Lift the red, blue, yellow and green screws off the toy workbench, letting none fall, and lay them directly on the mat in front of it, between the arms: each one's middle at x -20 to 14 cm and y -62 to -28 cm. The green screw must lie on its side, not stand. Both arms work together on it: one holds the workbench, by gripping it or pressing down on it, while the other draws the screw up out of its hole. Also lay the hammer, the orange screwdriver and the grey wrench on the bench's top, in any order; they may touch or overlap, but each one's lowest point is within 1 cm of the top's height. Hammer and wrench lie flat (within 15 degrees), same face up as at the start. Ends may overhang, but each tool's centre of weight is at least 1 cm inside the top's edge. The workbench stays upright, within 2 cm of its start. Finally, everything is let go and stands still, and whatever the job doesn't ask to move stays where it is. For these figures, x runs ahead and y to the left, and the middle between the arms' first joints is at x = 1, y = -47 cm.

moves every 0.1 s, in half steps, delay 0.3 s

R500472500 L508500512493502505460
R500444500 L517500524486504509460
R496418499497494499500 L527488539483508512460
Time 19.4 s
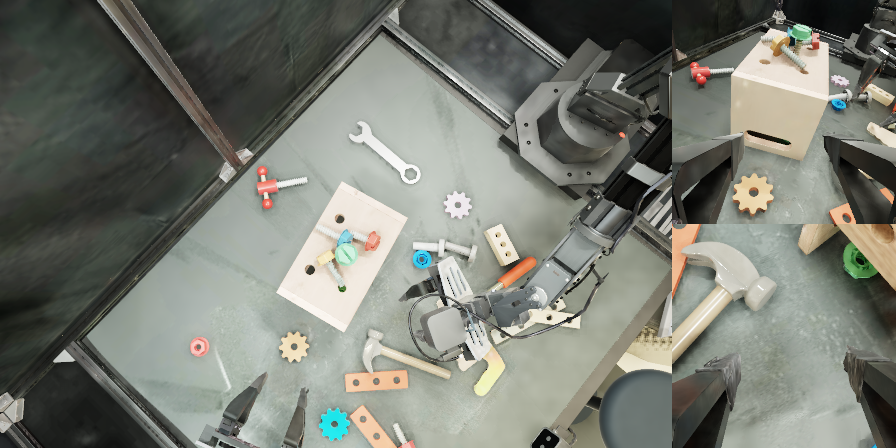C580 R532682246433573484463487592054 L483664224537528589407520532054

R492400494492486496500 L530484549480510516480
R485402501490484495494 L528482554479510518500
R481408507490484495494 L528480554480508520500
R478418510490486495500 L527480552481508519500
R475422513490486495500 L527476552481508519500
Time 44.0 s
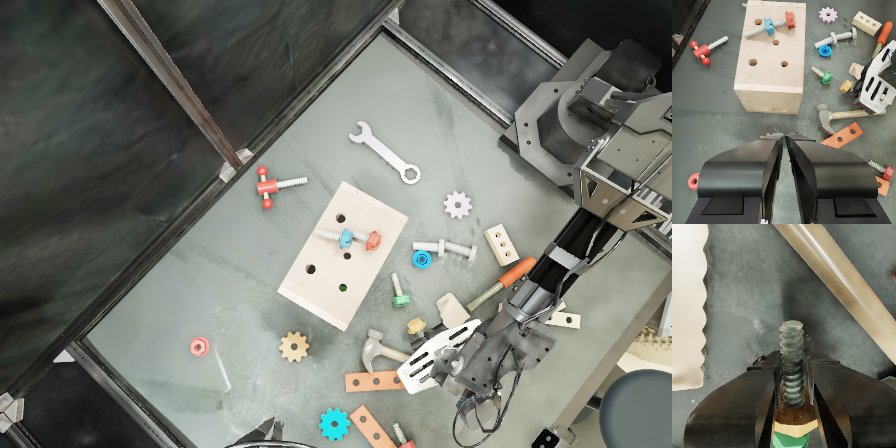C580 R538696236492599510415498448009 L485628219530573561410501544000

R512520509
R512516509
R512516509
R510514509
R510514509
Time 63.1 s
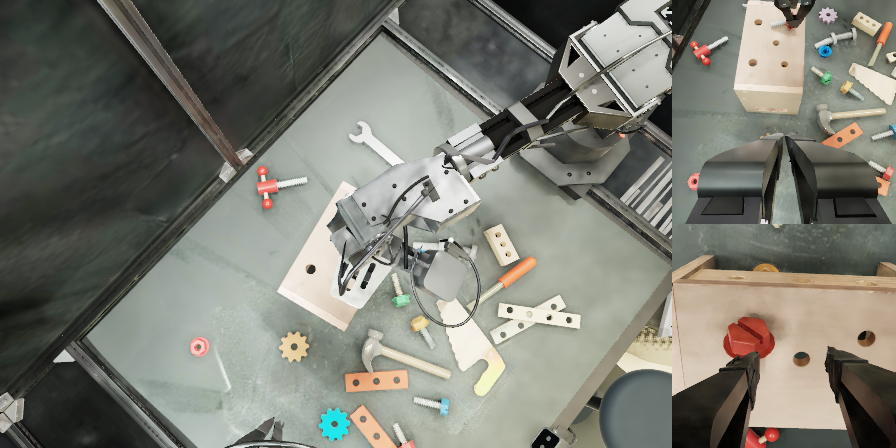C580 R512655268513599495458500409033 L485628219530573561410501544000

R485504531
R488502526
R489502523
R489500523501504502500
R489500523
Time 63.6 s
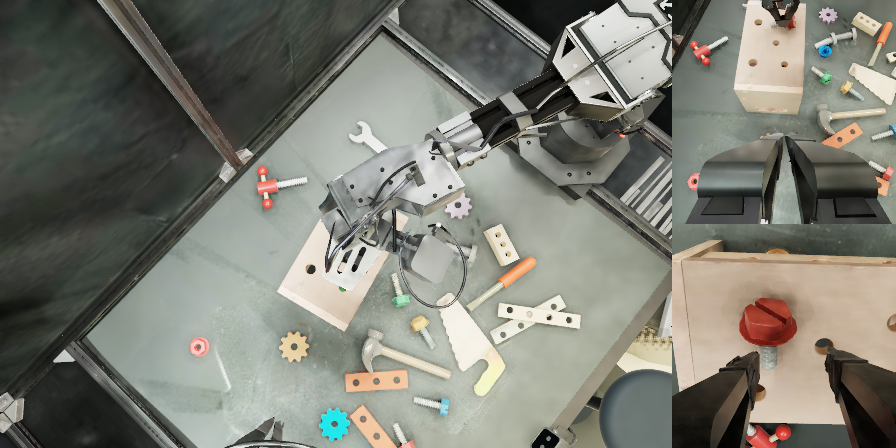C580 R510659273513599494457500410033 L485628219530573561410501544000

R489502523
R492500518
R493494515
R495492510
R495492510
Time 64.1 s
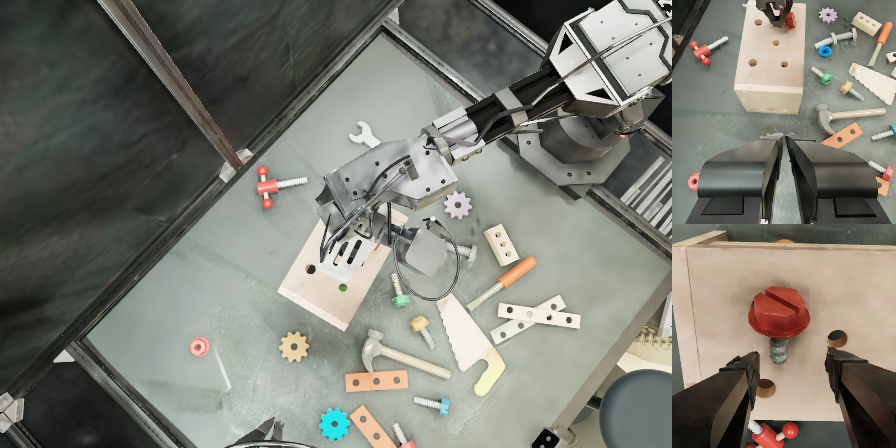C580 R509661275512599495456501410033 L485628219530573561410501544000

R495492510
R495492510
R495494510
R498496507
hold
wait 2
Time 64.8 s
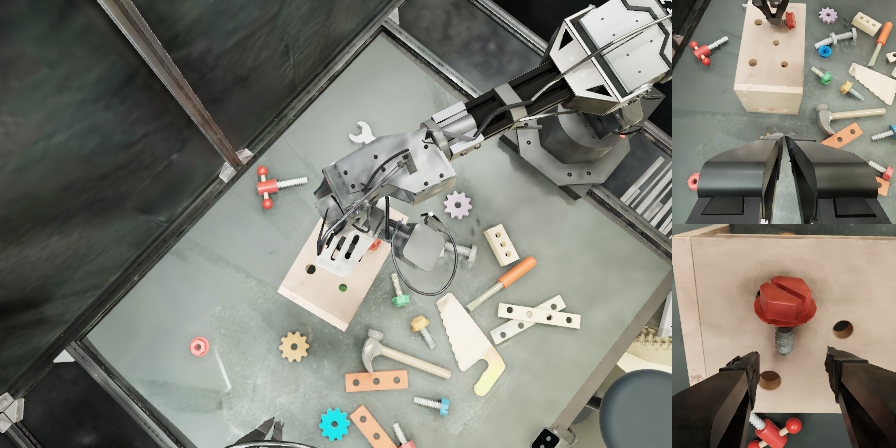C580 R508660277512599494455500411033 L485628219530573561410501544000

hold
R501520502499502498500
R503540501499506498500
R504548499
R504548499
R503532497
R503520497
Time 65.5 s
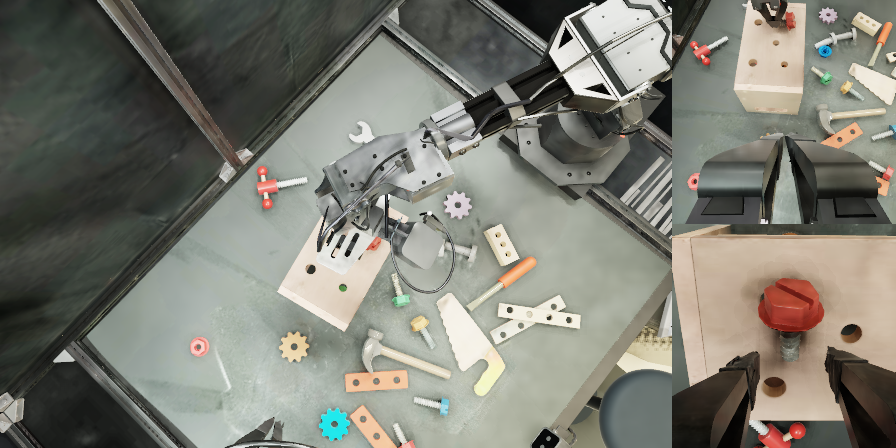C580 R509665278512599494454500411034 L485628219530573561410501544000

R501512496
R501508496
R501508496
R501508496
R499508498500500500466
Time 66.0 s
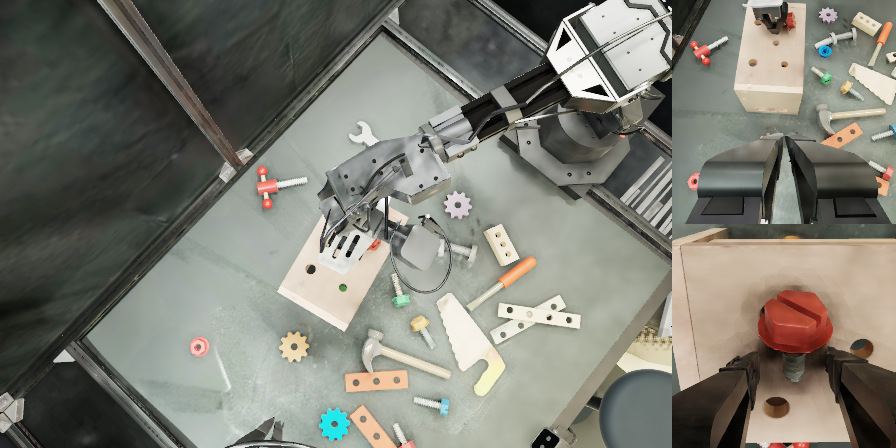C580 R509667278512599494454500411034 L485628219530573561410501544000

R501508497500500500466
R502508499500500500480
R502506499502500499491
R502506499501500497491
R502506499502500499491
R502490499
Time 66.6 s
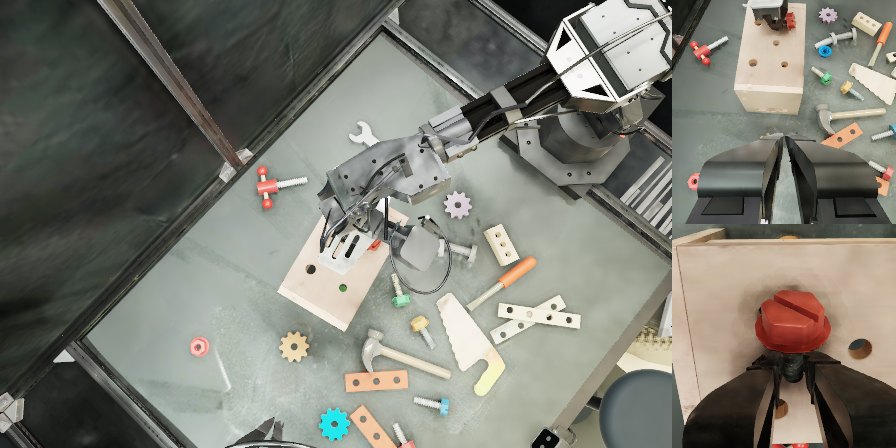C580 R509668277511599493453499412010 L485628219530573561410501544000

R502476499
R500442500
R496412495
R494428494
R496452495497498503491
R494470496496498506491
R494474494496498506491
